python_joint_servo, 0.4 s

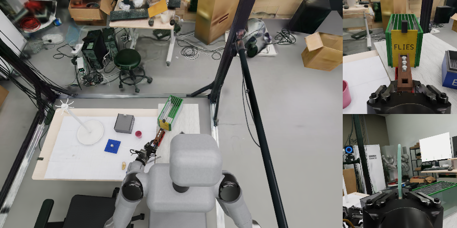R joints -107 64 18 133 15 7 -17, 305 -4 220, 73 68 1, 67 -73 -14, 6. L joints 105 -69 -32 -131 -12 25 12, 355 161 75, 80 -34 -50, -39 -92 1, 30. Camera -105 30 1365, 47 1 -88, 1 -100 -1
right.servo_j([-1.871, 1.112, 0.306, 2.321, 0.270, 0.117, -0.292])
right.gripper.move(0.006)
left.servo_j([1.833, -1.198, -0.566, -2.294, -0.205, 0.428, 0.211])
left.gripper.move(0.030)

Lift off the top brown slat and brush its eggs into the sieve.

right.gripper.move(0.000)
left.servo_j([1.852, -1.181, -0.588, -2.343, -0.232, 0.456, 0.202])
left.gripper.move(0.018)
